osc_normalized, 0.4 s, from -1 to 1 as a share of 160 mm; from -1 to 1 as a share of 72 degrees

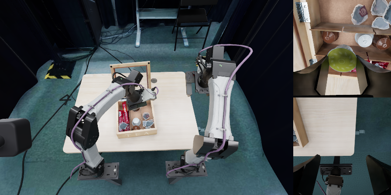R 277 -275 298, 43 -1 -90, -1 -100 1, 86. L 324 34 132, 16 -31 -94, -98 -12 -13, 48. Camera -133 -29 884, 56 0 -83, -3 -100 -1

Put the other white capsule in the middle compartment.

[0.000, 0.000, 0.000, 0.000, 0.000, 0.000, -1.00, -0.018, 0.009, -0.307, 0.007, 0.011, -0.001, -0.04]
